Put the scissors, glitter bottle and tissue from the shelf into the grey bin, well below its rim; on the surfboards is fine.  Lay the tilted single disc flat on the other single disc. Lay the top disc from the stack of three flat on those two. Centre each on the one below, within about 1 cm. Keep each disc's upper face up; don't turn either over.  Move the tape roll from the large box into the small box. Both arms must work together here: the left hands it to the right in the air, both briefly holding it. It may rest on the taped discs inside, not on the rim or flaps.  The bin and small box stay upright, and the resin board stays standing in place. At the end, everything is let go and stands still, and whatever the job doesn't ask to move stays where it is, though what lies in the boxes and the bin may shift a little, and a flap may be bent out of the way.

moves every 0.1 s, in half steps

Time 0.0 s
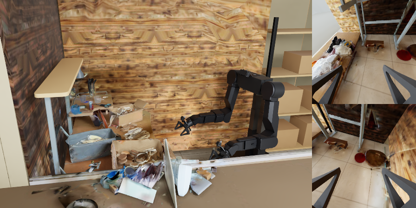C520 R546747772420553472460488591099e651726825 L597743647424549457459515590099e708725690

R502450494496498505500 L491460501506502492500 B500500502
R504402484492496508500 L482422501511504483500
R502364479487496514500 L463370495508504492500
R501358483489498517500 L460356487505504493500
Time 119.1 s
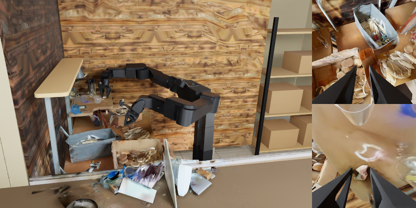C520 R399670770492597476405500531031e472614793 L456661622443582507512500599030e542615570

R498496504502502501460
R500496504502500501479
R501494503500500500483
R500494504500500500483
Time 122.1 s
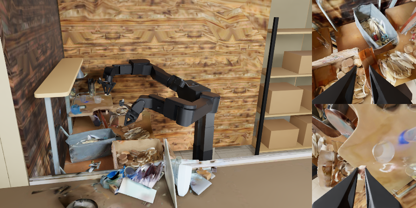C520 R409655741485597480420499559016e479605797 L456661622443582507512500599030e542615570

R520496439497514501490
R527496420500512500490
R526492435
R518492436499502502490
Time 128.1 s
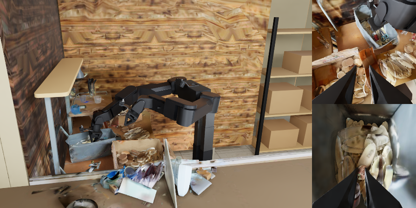C520 R400708646476596489457500590024e458636707 L457661622443582507512500599030e542615570

R503498499500500500517
hold
R498498504
R498498504
R498498504
R500456504
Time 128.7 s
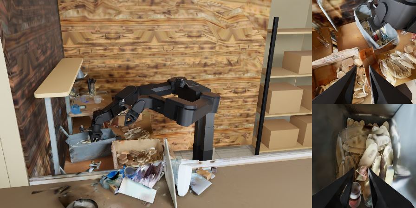C520 R400708646476596489457499591033e458634708 L457661622443582507512500599030e542615570

R503414508
R516386518497498503527
R520370535495500507527
R544394549497496503516
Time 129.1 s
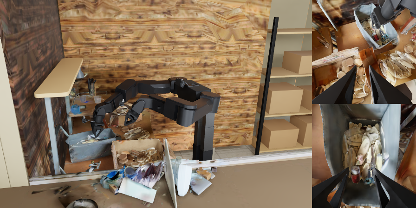C520 R404692651475596489460500592059e456625717 L457661622443582507512500599030e542615570

R564418549499494502500
R575424549499492502500e491458596
R572418551499492502500e497460592
R542442529495494502500
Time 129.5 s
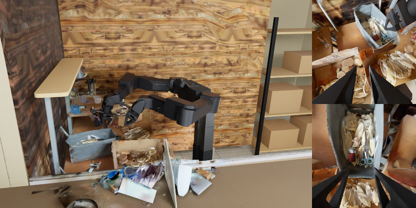C520 R417681661477597490458499591059e454618733 L457661622443582507512500599030e542615570

R514462508497496503500
R502480501
R497482501
R497480503
R497480501
R497482501
R497482501
R497480501
R497480501
R497482503
R497480503
R497480501
R498482499
R497482501
R497480503
R497482501
R497480501
R497480501
R497480503
R497482501
R497482501
R497482501
R497480501
R497482501
R497482501
R497482501
R497482501
R497482501
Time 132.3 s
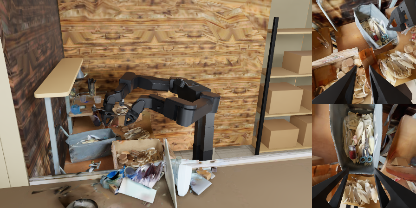C520 R418679662477597489458500591059e454617735 L457661622443582507512500599030e542615570

R497484501
R497488501
R499496502
hold
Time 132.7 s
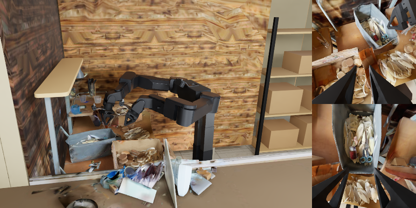C520 R418678661476596488458500591059e455616735 L457661622443582507512500599030e542615570

hold
hold
hold
R499498502
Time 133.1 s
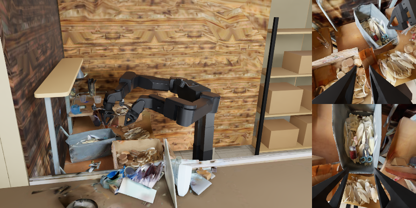C520 R418677661476596488457500591059e455616735 L457661622443582507512500599030e542615570

hold
hold
hold
hold
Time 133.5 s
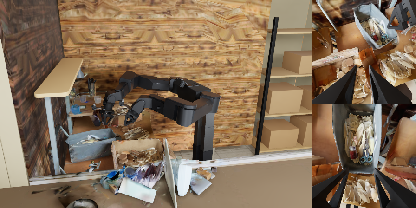C520 R418677661476596488457500591059e455616735 L457661622443582507512500599030e542615570

hold
hold
hold
hold
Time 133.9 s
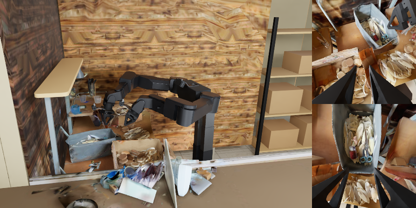C520 R418677661476596488458500591059e455616735 L457661622443582507512500599030e542615570

done
